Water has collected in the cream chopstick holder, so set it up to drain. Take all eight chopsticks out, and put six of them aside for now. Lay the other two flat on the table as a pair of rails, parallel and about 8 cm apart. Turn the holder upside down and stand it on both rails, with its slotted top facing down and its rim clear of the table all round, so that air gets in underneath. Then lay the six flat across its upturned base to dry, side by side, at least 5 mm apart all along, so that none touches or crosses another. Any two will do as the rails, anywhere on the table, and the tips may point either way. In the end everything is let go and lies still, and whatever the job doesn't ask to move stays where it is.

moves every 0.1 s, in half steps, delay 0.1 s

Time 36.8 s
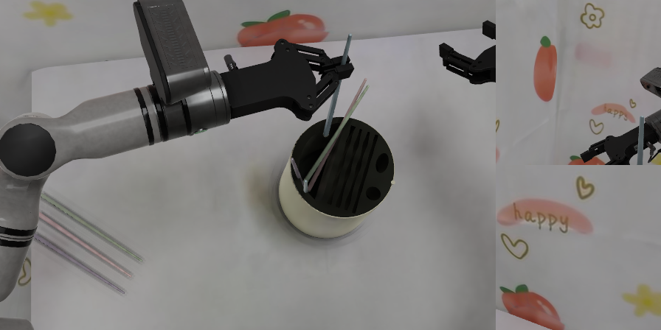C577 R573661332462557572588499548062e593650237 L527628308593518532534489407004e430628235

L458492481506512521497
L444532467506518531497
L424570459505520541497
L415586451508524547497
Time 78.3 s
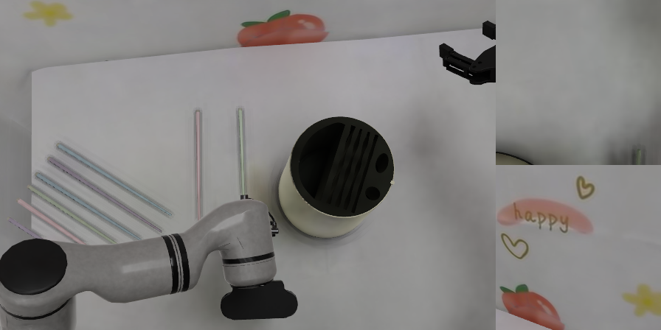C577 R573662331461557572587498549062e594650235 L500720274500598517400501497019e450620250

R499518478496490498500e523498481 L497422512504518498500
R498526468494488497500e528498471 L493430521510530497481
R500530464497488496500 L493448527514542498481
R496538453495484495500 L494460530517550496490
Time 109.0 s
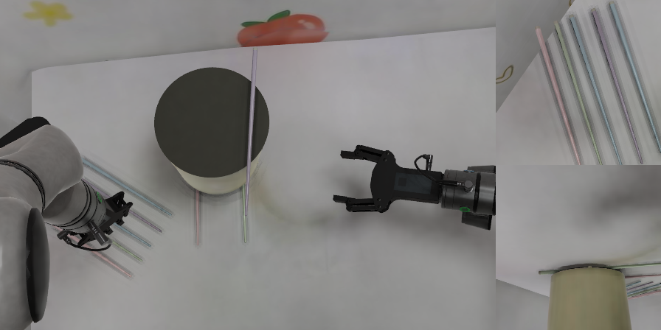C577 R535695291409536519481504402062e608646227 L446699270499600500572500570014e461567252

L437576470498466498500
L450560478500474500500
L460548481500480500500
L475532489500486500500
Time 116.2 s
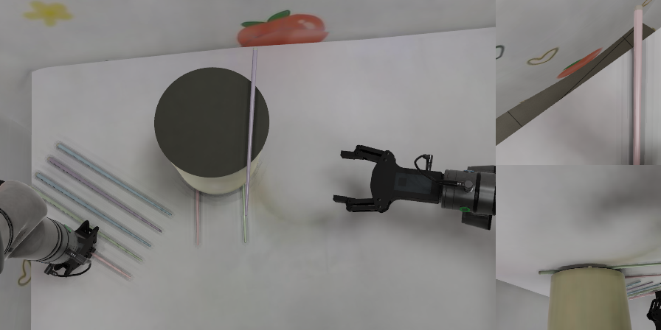C577 R535695291409536519481504402062e608646227 L433725264500600500551500586004e445590255

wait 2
L502486500
L502470500
L510434517502506500497
L518406532502512500497
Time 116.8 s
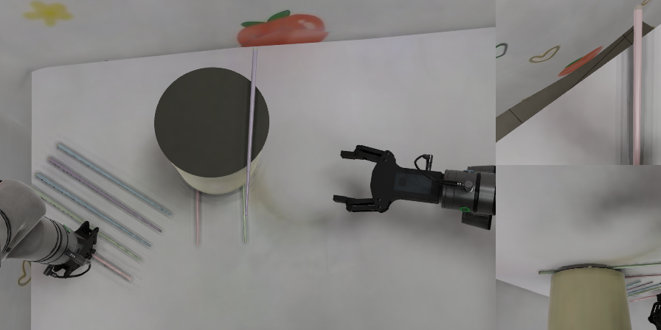C577 R535695291409536519481504402062e608646227 L435717264500600499553501585004e450583255

L541392563502524500497
L559390582502534500497
L572390589502538500497
L569392581500538500497e556446483
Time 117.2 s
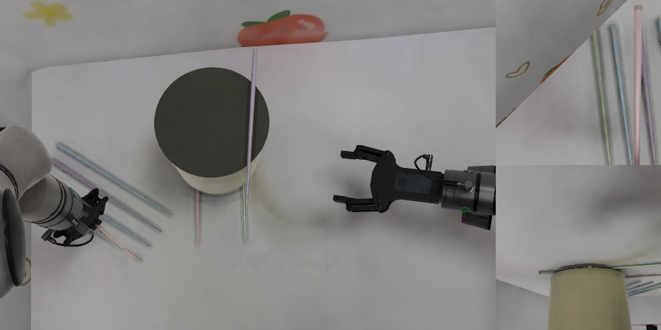C577 R535695291409536519481504402062e608646227 L446695280500600500570500572004e461570253

L571394579500540500497e546460483
L571394577500540500497
L584402571500544500497
L595410562500550500497
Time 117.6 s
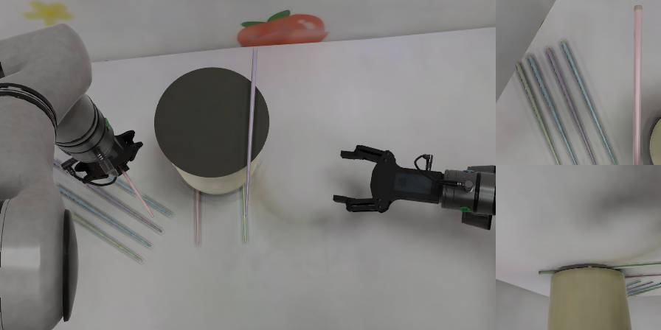C577 R535695291409536519481504402062e608646227 L460676294500600500586500552004e470565251

L612434540500556502497
L624456521500558502497
L623486497498554502497
L611506485498550502497
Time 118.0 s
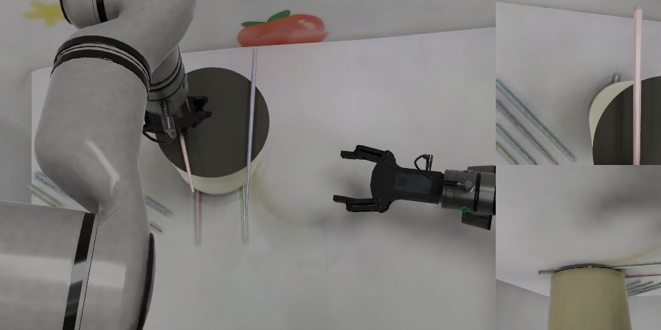C577 R535695291409536519481504402062e608646227 L484666300501600501599499515004e479567250

L577532481498536502497
L550546490500522502497e543532495
L521542494500510502497e530528500
L514530498
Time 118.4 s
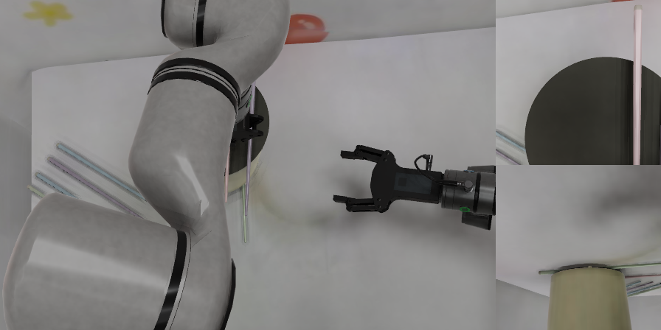C577 R535695291409536519481504402062e608646227 L495673298500600500600500497004e487571249

L502514502500500500514
L500504502500500500511
L500500500500500500508
hold
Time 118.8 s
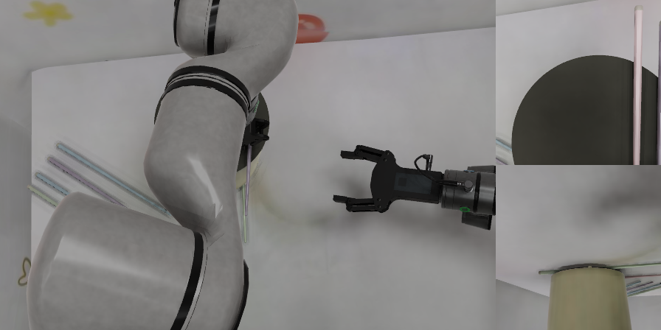C577 R535695291409536519481504402062e608646227 L496675298500600500600500496014e488572249

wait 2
L498486498
L496470498
L471460490502486500500
L446458479502474500500
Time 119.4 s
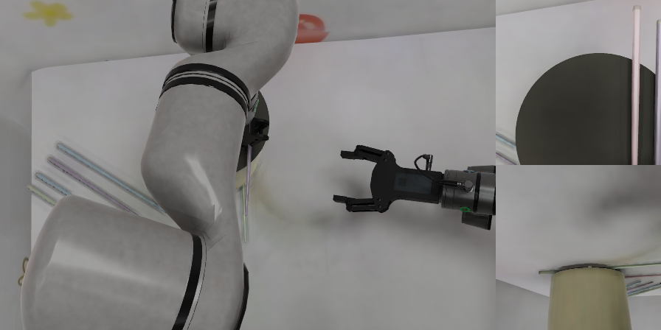C577 R535695291409536519481504402062e608646227 L491670295499600499600501503014e486567247

L412474465502460498500
L390492458504450498500
L381530451502444500500
L394556459502444498500
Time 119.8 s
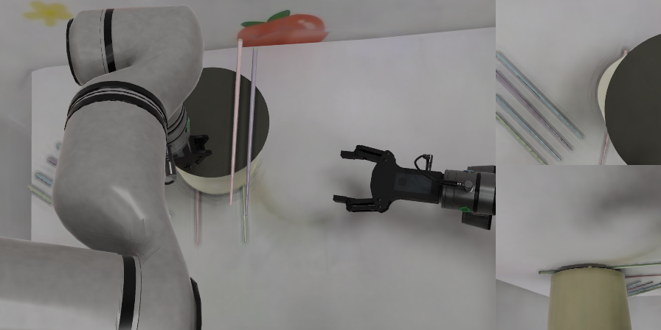C577 R535695291409536519481504402062e608646227 L472671287499600500595501532014e481559246

L401584456500446498500
L406596458502448498500
L416606460500452500500
L420610464500454500500
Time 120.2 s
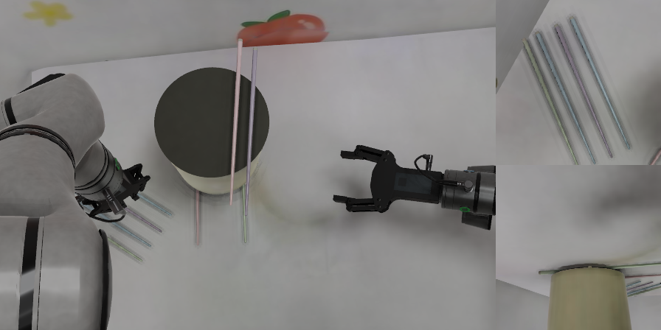C577 R535695291409536519481504402062e608646227 L453689279500600500577500564014e469564250

L432606466500460500500e418568528
L440596466498466500500e421566521
L448572478500474500500
L458560481500478500500
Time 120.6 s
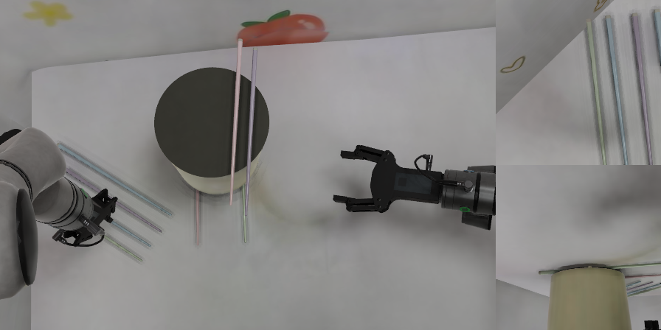C577 R535695291409536519481504402062e608646227 L440709272500600500557500582014e456577255

L477542487500486500500
L485526492500492500500
L496512498
L498504500
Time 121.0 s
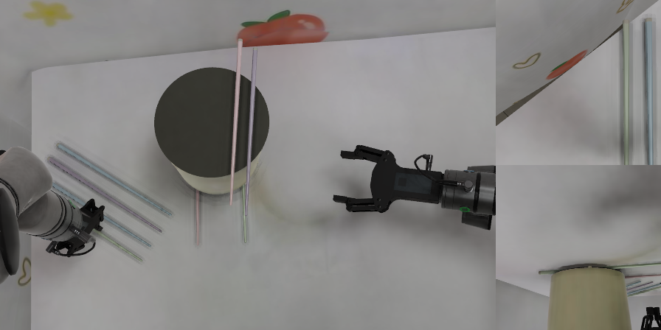C577 R535695291409536519481504402062e608646227 L437714271500600500553500585014e452582256

hold
hold
L500512502
L500522502
L500536498
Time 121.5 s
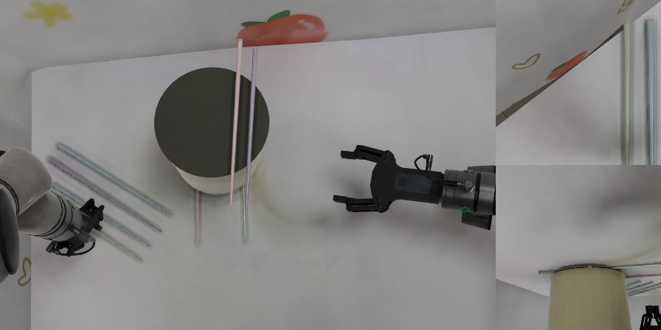C577 R535695291409536519481504402062e608646227 L437717271500600500553500585014e451585256

L500546498
L500544496
L500538496
L500524498
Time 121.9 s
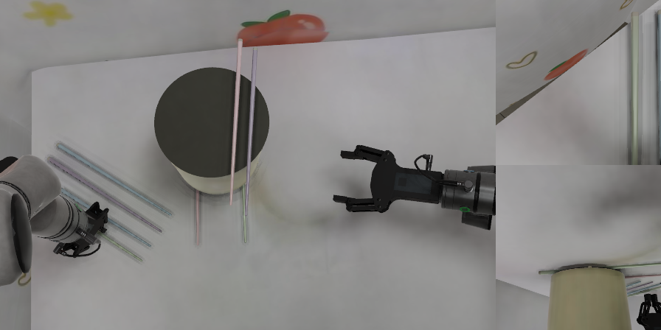C577 R535695291409536519481504402062e608646227 L437724271500600500553500585014e451591256

L500516498
L500508500500500500486
L500504498500500500486
L500502498500500500494
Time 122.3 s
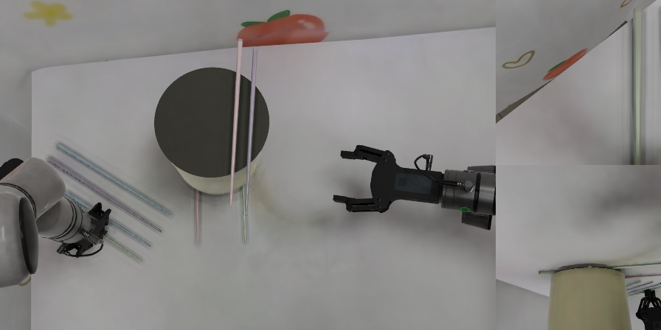C577 R535695291409536519481504402062e608646227 L437726271500600500553500585004e451593256

hold
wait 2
L500488498
L500476498
L506442513500504500497
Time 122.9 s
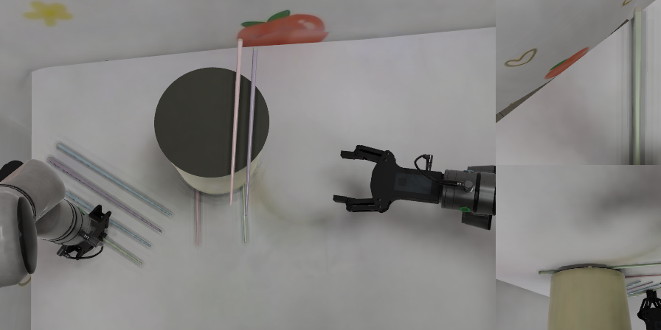C577 R535695291409536519481504402062e608646227 L437724270500600499553500585004e452590256

L511414524500510500497
L527394544502524500497
L542386555502534500497
L553382565502540500497
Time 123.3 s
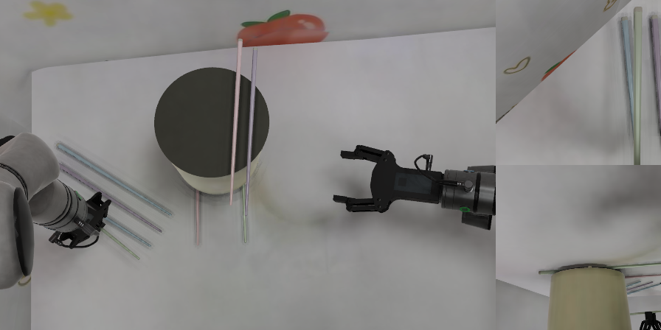C577 R535695291409536519481504402062e608646227 L444702278500600499568501574004e459575255

L553384565502540500497
L557386563502542500497e539440477
L561388558502544500497
L574394553502548500497
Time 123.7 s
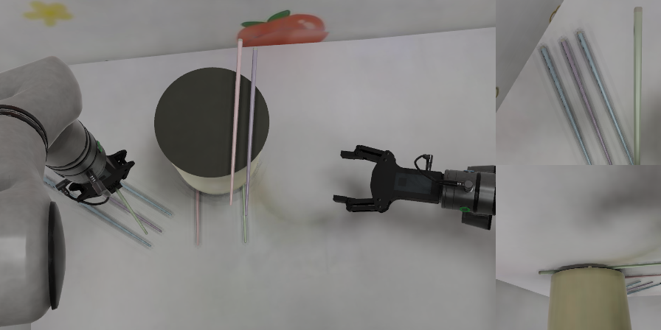C577 R535695291409536519481504402062e608646227 L457680290500600500587500549004e468565251

L585402549502550500497
L601432528500552502497
L609458511500554502497
L605486497498548502497
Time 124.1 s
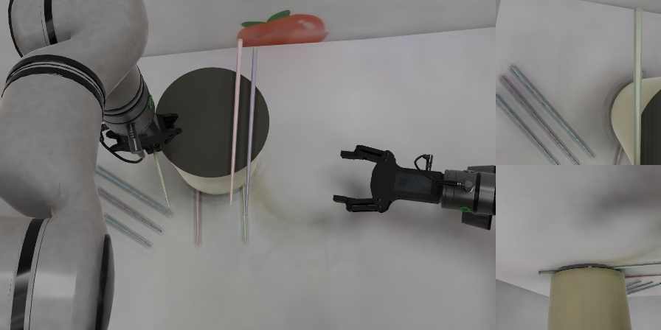C577 R535695291409536519481504402062e608646227 L475668295501600500598499518004e476562248

L593500495500542502497e566516488
L563526492500528502497e555526495
L543542493500516500497
L512536497500506502497
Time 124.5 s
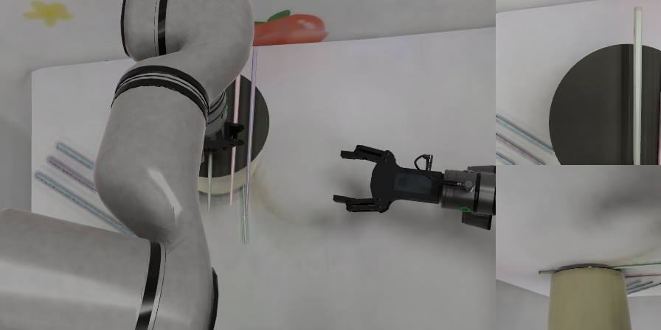C577 R535695291409536519481504402062e608646227 L489673294500600500600500497004e485565247

L504526498
L500510502500500500514
L500502500500500500510
L500498500500500500508e510504497
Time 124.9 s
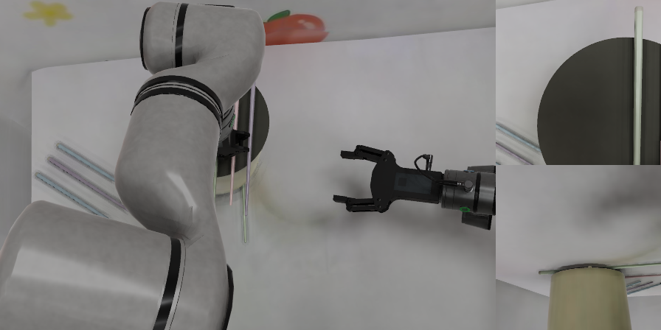C577 R535695291409536519481504402062e608646227 L489675294500600500600500497013e487567248

Le510504497
hold
hold
hold
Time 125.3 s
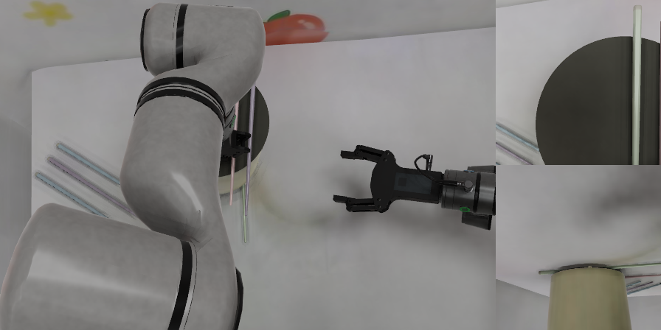C577 R535695291409536519481504402062e608646227 L490675294500600500600500497014e487567248

hold
hold
hold
hold
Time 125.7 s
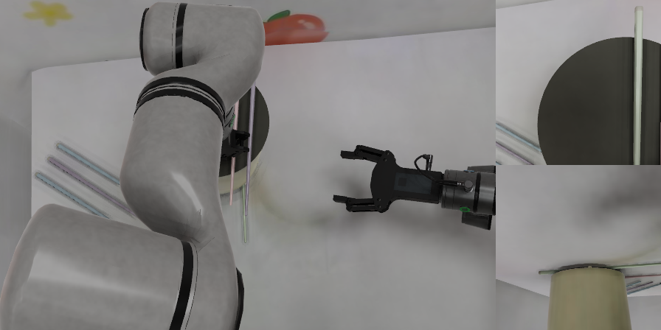C577 R535695291409536519481504402062e608646227 L489675294500600500600500497014e488567247

hold
L498488500
L498476500
L475462493500492500500
L450458484500482500500
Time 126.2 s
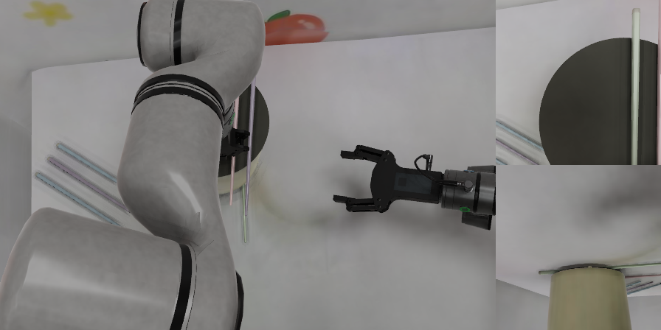C577 R535695291409536519481504402062e608646227 L488671293500600499600500498014e486564246

L413474473502468500500
L393492467502460500500
L389526464502450500500
L399556468502444498500
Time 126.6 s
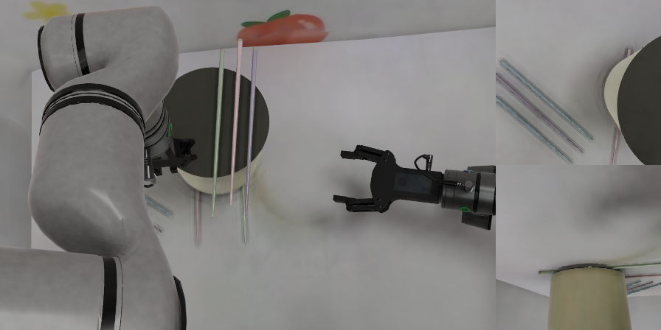C577 R535695291409536519481504402062e608646227 L466672286499600500595501530014e478559246

L409588467500442498500
L419604472500444498500e435546538
L431614471498446500500e435562540
L437616472498448500500
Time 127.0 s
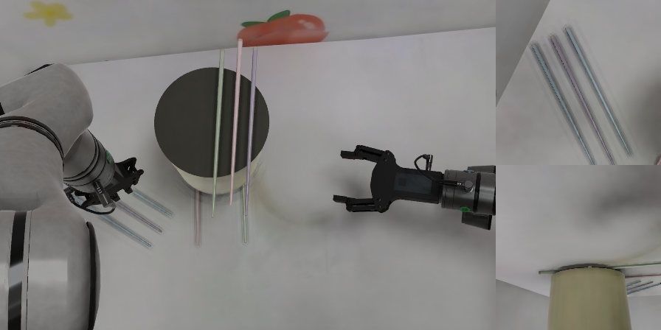C577 R535695291409536519481504402062e608646227 L452689281500600500579500562014e469566251

L450608478500456500500
L460598479498460500500
L472578484498470500500
L476564483498476502500
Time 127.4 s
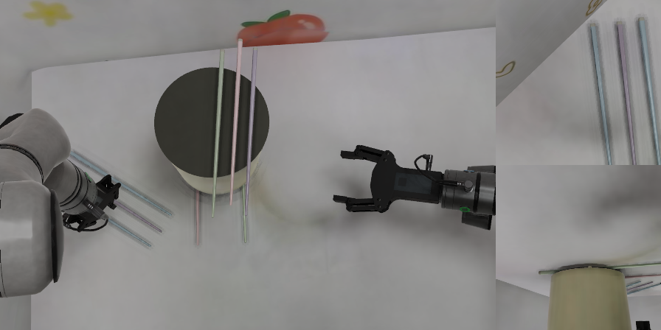C577 R535695291409536519481504402062e608646227 L443708278500600500559500581014e460578256

L485542488500484500500
L491528493500492500500e482520502
L496514498
L494504499
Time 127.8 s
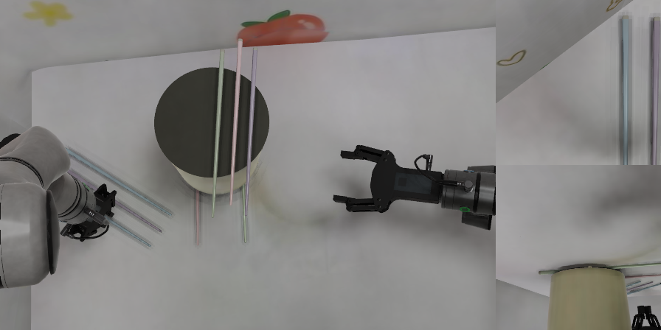C577 R535695291409536519481504402062e608646227 L441714277500600500552500585014e457585257

hold
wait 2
L498518500
L498534500
L501548494
